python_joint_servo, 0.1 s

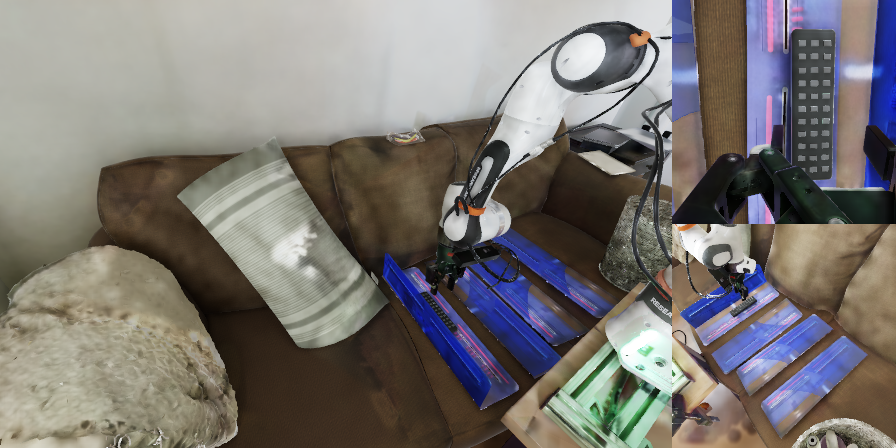R joints -3 53 7 -128 3 171 6, 410 67 137, -19 11 -98, 12 99 8, 62. Camera 2 738 883, 68 -44 -59, -51 -86 5
arm.servo_j([-0.045, 0.920, 0.130, -2.230, 0.045, 2.979, 0.104])
arm.gripper.move(0.062)

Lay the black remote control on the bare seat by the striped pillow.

arm.servo_j([-0.060, 0.943, 0.142, -2.204, 0.048, 2.976, 0.098])
